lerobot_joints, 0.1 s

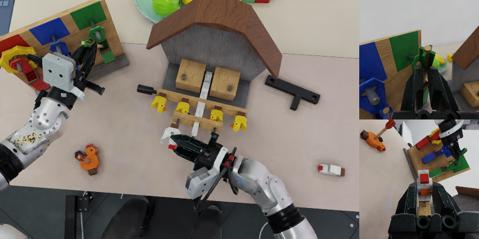R joints -22 -54 23 -13 -4 -31 23, 261 -31 134, 37 92 -13, 52 -9 85, 18. L joints -92 78 -100 -6 -95 -22 15, 423 142 215, 94 -33 -4, -33 -94 -3, 6. Camera 141 -49 820, 24 2 -97, 7 -100 0
{"right_j1.pos": -22.2, "right_j2.pos": -54.3, "right_j3.pos": 23.3, "right_j4.pos": -12.8, "right_j5.pos": -3.6, "right_j6.pos": -31.4, "right_j7.pos": 23.5, "right_grip.pos": 22, "left_j1.pos": -91.9, "left_j2.pos": 78.4, "left_j3.pos": -100.1, "left_j4.pos": -6.3, "left_j5.pos": -94.8, "left_j6.pos": -22.1, "left_j7.pos": 15.2, "left_grip.pos": 7}

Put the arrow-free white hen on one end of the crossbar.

{"right_j1.pos": -22.2, "right_j2.pos": -54.3, "right_j3.pos": 23.2, "right_j4.pos": -12.8, "right_j5.pos": -3.6, "right_j6.pos": -31.4, "right_j7.pos": 23.5, "right_grip.pos": 0, "left_j1.pos": -90.3, "left_j2.pos": 76.9, "left_j3.pos": -100.0, "left_j4.pos": -3.9, "left_j5.pos": -94.7, "left_j6.pos": -24.1, "left_j7.pos": 14.3, "left_grip.pos": 0}
